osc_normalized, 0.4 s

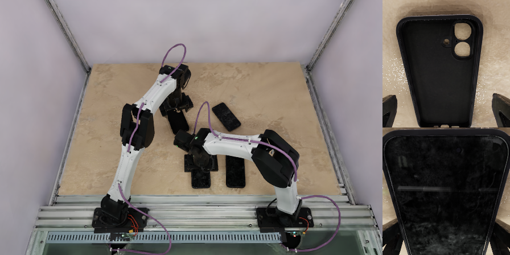R 184 3 18, -1 0 -100, 2 -100 0, 76. L 437 107 47, -1 1 -100, 34 -94 -1, 87. Camera -157 28 950, 50 1 -87, 0 -100 -1

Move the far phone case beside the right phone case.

[-0.002, -0.003, -0.015, 0.000, 0.000, 0.000, 0.23, 0.000, 0.000, 0.000, 0.000, 0.000, 0.000, -1.00]
